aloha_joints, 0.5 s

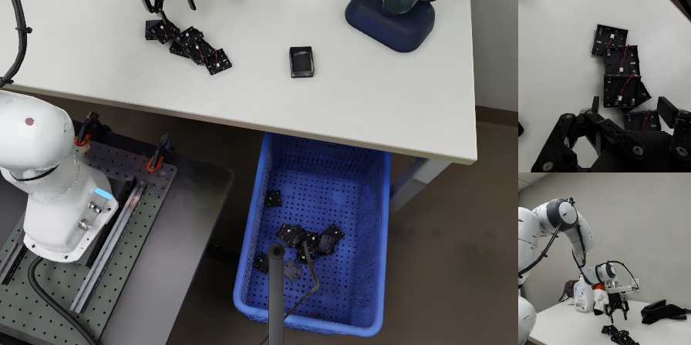R joints 4 18 -3 -122 -23 123 -40, 501 -61 89, -24 -34 -91, -83 56 1, 78. Camera -152 -481 831, 37 12 -92, 30 -95 0
[0.073, 0.312, -0.056, -2.137, -0.401, 2.155, -0.703, 0.88]

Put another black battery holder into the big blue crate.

[0.069, 0.381, -0.084, -2.178, -0.436, 2.280, -0.677, 0.88]
